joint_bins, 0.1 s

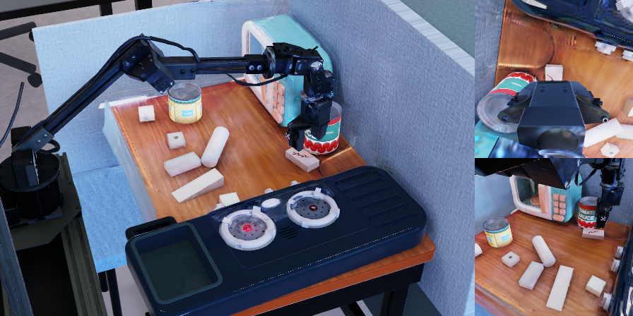R joints -7 52 -45 2 82 65, 478 -50 61, 2 -1 -100, -95 -31 -2, 40. Camera -15 -932 814, 29 73 -62, 93 -37 0

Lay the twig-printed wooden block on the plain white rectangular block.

128 131 124 128 129 128 205
